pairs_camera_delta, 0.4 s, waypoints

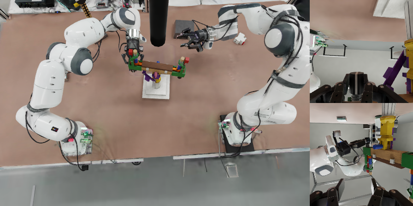R 149 -365 1020, -92 30 -24, 36 90 -25, 54. L -131 -205 1038, 0 100 -2, 100 1 7, 28. Camera 1164, 0 -29 -96

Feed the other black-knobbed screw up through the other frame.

R: position x=+0 y=+0 z=+0 grip=+1 | L: position x=+0 y=+1 z=-4 rotation rx=+0.9 ry=-3.1 rz=-12.5 grip=-28
